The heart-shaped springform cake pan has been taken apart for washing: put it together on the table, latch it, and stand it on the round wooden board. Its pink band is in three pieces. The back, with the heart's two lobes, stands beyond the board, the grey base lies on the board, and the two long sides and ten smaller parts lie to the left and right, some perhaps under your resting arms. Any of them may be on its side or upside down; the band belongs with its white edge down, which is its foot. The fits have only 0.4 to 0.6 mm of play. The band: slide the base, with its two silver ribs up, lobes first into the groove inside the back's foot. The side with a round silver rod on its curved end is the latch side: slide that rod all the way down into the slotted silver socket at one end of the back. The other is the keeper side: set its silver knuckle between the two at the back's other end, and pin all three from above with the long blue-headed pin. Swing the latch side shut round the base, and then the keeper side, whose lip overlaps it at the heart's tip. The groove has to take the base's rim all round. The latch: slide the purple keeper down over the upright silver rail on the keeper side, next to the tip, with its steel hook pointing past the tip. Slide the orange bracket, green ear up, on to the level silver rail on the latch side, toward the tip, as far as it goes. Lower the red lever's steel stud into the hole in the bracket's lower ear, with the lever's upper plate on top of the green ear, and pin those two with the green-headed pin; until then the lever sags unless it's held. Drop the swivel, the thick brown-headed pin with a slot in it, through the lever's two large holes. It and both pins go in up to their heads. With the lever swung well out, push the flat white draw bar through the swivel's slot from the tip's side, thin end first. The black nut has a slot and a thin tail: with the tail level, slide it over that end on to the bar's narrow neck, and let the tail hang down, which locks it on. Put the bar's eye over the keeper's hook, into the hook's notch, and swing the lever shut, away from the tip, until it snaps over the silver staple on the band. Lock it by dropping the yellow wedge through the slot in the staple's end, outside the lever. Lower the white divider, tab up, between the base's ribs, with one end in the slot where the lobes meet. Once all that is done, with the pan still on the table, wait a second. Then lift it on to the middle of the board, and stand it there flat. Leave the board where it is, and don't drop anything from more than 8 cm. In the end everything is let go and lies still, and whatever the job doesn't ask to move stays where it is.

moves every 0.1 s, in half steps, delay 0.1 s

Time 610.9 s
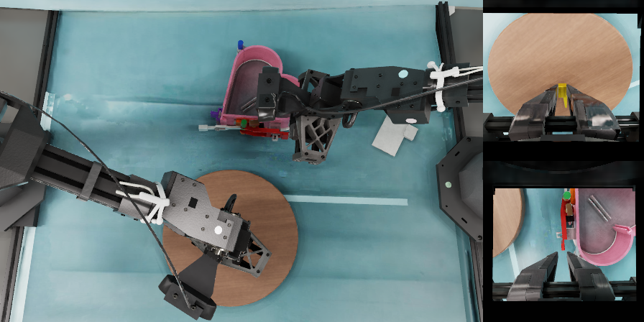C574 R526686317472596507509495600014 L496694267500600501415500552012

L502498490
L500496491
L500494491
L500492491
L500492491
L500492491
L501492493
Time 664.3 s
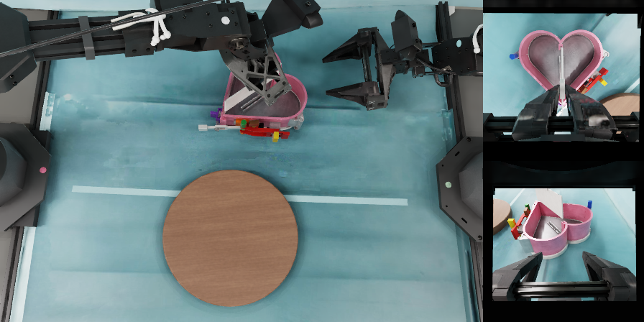C574 R543687347404527496495500600065 L510671338521596517560501420007

hold
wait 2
L498502501498498501494
L496508502
L496506502
hold
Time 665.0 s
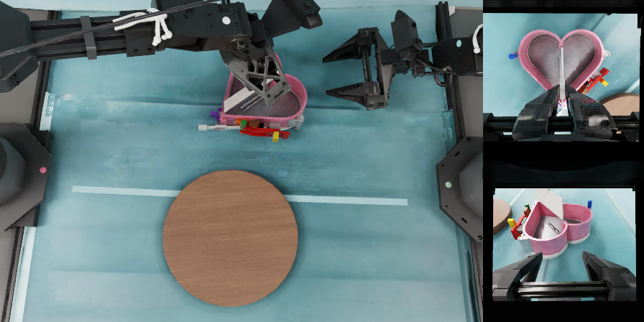C574 R543687347404527496495500600065 L510672338521596516560500420007

hold
L497502499
L497502499
L497502499
L497502499
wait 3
L498504501
L496506502499498498494
L498504501
hold
L501498502
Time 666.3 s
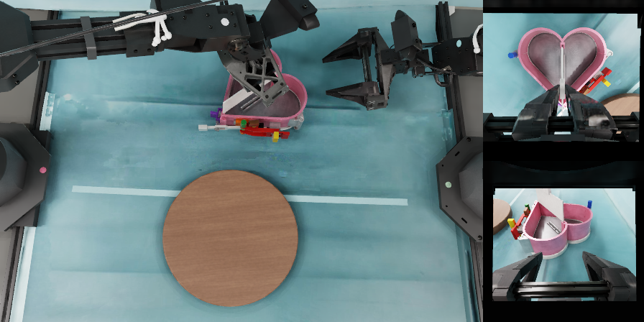C574 R543687347404527496495500600065 L509673338520597516561500420007

L502498499
L500502500
L500504500
hold
hold
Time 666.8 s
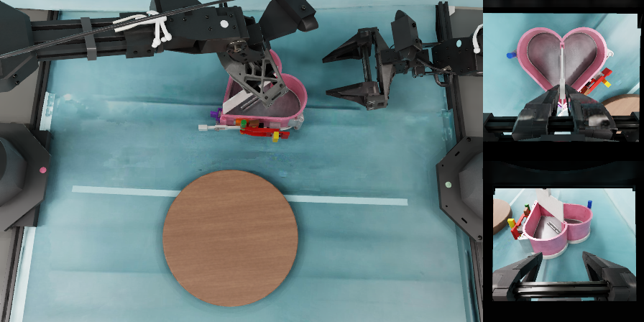C574 R543687347404527496495500600065 L509674338521597515561500420007

L503496501
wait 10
L502502499
L504506498503502501494
L504516498
L504528498
L503536496
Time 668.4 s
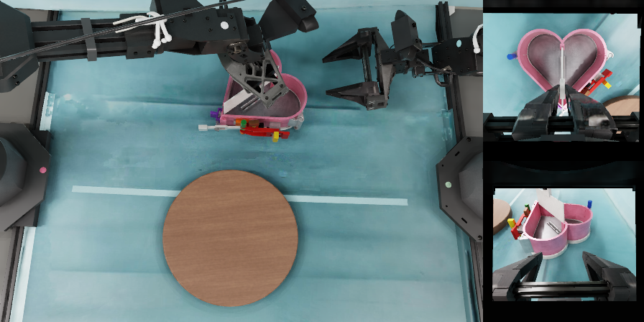C574 R543687347404527496496500600065 L509675338522596517561500421007

L498544496
L498544496
L497540495
L497538495
L497528495
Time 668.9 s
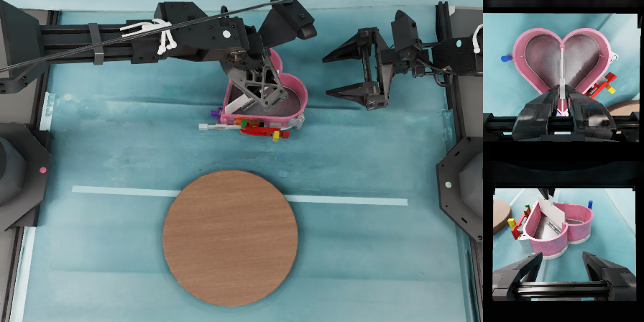C574 R543687347404527496496500600065 L510680339522596517561500420007

L496528496
L496528497
L496532496
L496532496
L496526497
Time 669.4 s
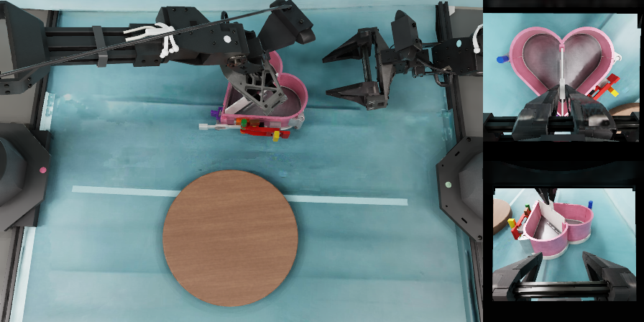C574 R543687347404527496496500600065 L510683339522596517560500420007

L496520496
L496516496
L496516496
L496516496
L496516496
L496512497
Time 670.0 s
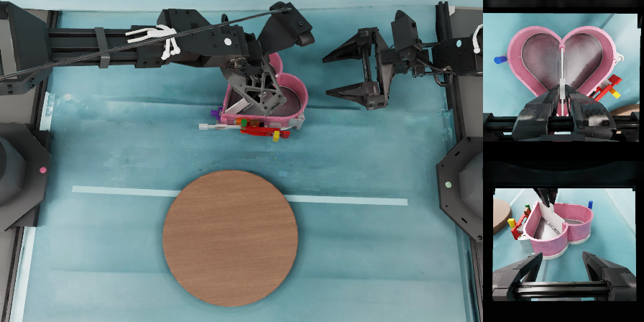C574 R543687347404527496496500600065 L510685338522596517560500420007

L496508497
L499504498
L499502498
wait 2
L500502500
L503504501498500501494
hold
L502502504
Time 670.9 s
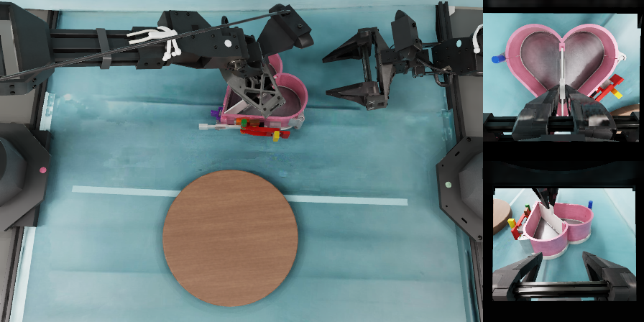C574 R543687347404527496496500600065 L510686338521596516561500420007

hold
hold
hold
L500500500
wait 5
L500502500500500500514
L500500500500500500509
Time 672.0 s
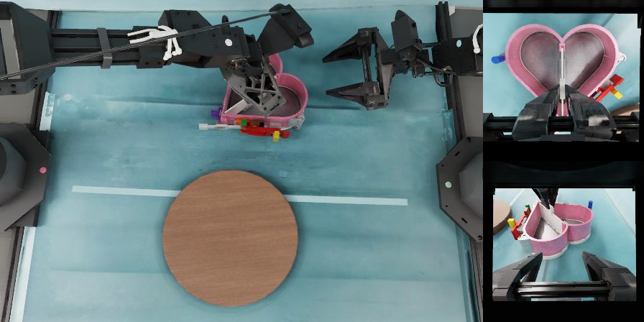C574 R543687347404527496496500600065 L510686338521597516561500420010

L500500500500500500505
L502492499
L502492499
L502492499
L502492499
L502492499
L502494499
L501494502
L501494502
L502496499
hold
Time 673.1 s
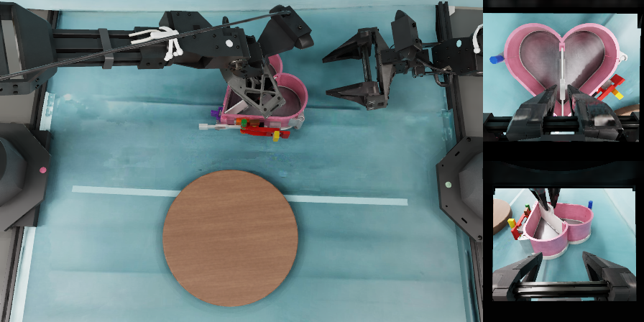C574 R543687347404527496496500600065 L510687338520597516560500420016

hold
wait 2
R499496503500504496460 L497484499
R495492503498508492460 L495470494
R488490499495516485471 L493460495
R484490495491522478490 L492458493
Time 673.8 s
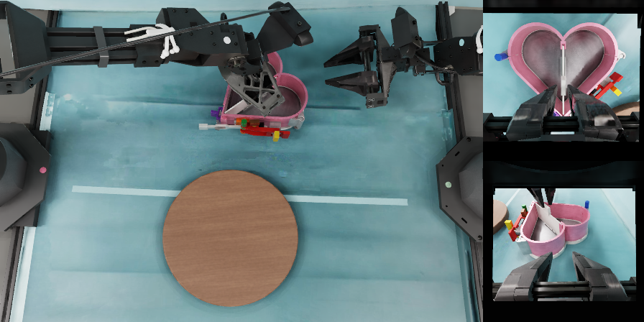C574 R543685348405531501501502600025 L508683338520597516561501421016

R482490496487528475500 L493466495503494496500
R481490498486532476500 L494474496508488494500
R482492500482534478500 L491482496513480491500
R483494502481536480500 L485490492518476491500
R485496501480536483500 L483498493520474490500
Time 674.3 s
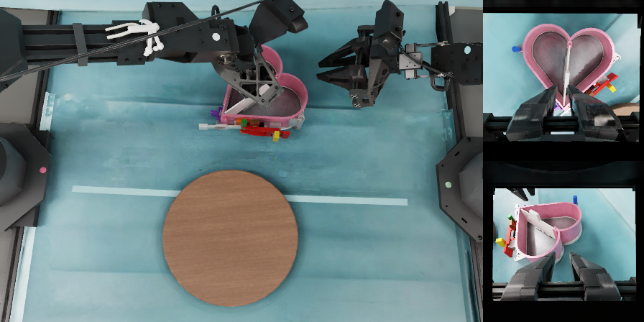C574 R539682348414548517526512596022 L506675339523594526571502429016

R483496502479536484500 L481502494521472489500
R481496503478536487500 L481510494522472491500
R477492507479536488500 L479514497522472491500
R477490507479536490500 L480520496522474491500
R475488508480536492500 L480524496522474491500
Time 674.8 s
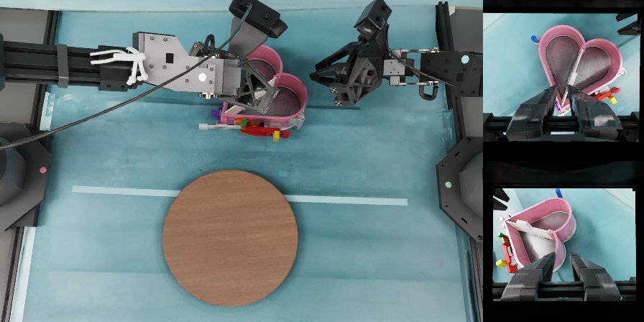C574 R537682347425560529551525582022 L503675338524587544586503448016

R475490508479536495500 L479530497522474491500
R474490506479536495500 L477538498523474493500
R477490507479536495500 L477546498522474496500
R476492505477536494500 L479552497521476498500
R478494504478536496500 L480552496516482501500
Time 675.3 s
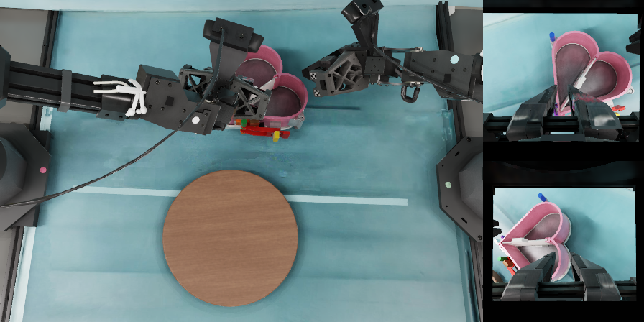C574 R534682347438570536574534558022 L500679339520576562596498471016

R477496503477536494500 L483550497514486502500
R477504503479536493500 L486538498509494504500
R477506503478536491500 L487528497506498508500
R479506502478534491500 L490522498504500507500
R479504502479534493500 L490522498502500508500
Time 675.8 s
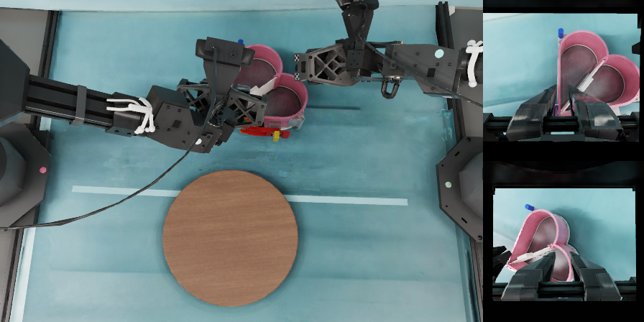C574 R531681348452579538588540526022 L498683339517571568598497479016

R479506502479536493500 L492520497502502508500
R478508500479536493500 L491522496502502508500
R479508502479534490500 L492518497501500506500
R479508502479534490500 L496508497
R479506502478536491500 L497504499
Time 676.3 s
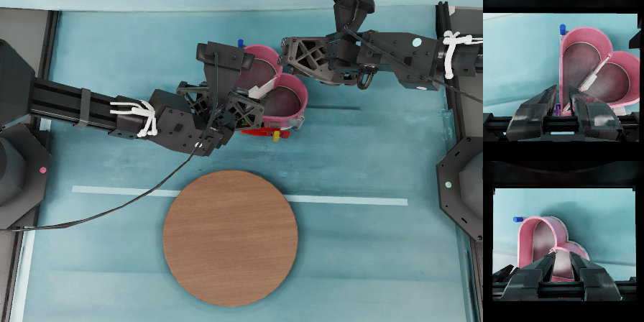C574 R528682348467588534592538492022 L497685338515571569598500479016

R479506499478536491500
R480508501478534491500
R480508501479534490500
R481508503479536490500
R481508503479536490500
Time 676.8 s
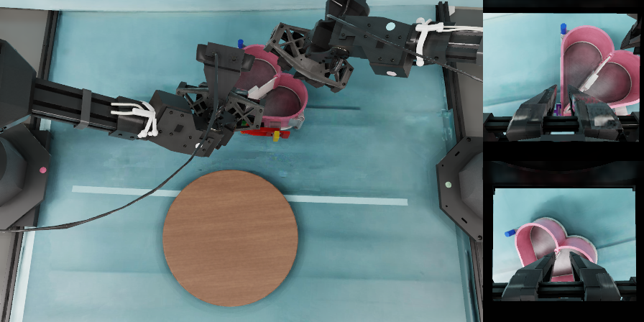C574 R525683347481595525587528459022 L497686338515571569598500479016

R481508503479536488500
R482508504479536488500
R486512507479536488500
R486510507479534488500
R487510506481528489500
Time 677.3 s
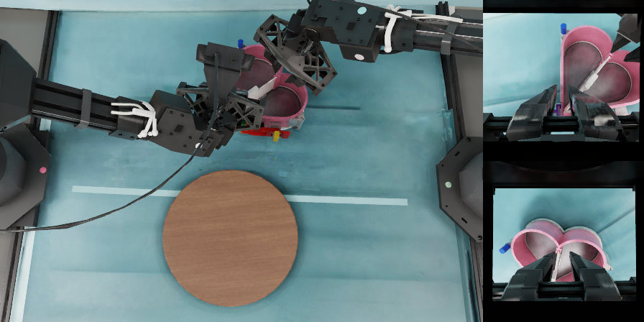C574 R522685346494599511573512433022 L497686338515571569598500479016

R489506505485522492500
R491506504489518492500
R491506504492516493500
R494504505496508496500
R494502505
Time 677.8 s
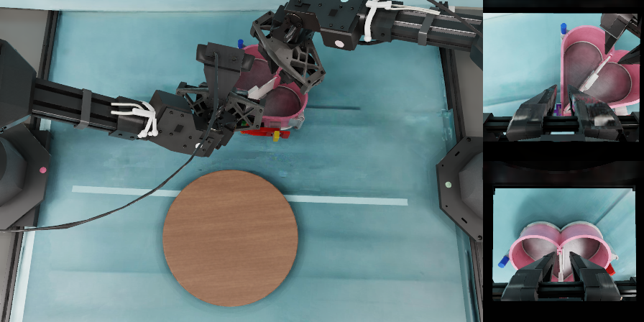C574 R521687346500600500562500421022 L497686338515571569598500479016

R495500507
R496498509
R496498506
R496498506
R498500505
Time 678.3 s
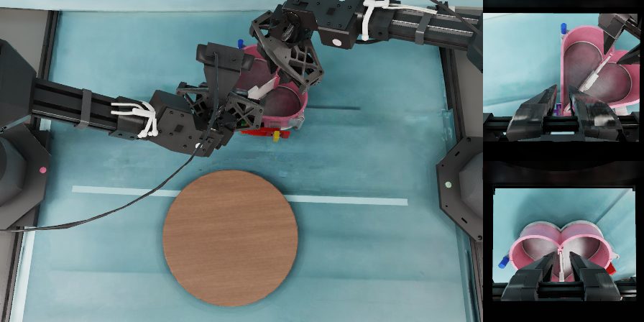C574 R521687346500600500562500421022 L497686338515571569598500479016

R498500505
R500500504
hold
hold
hold
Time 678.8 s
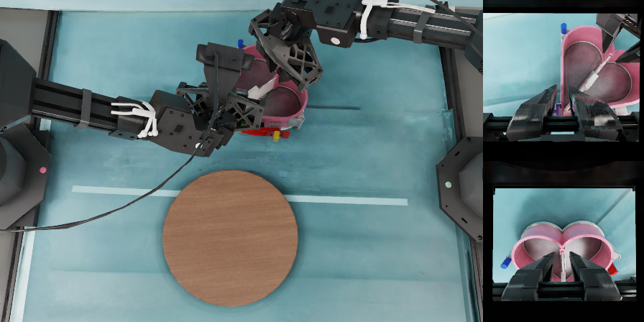C574 R520687347501600500561500421022 L497686338515571569598500479016

hold
hold
hold
hold
hold
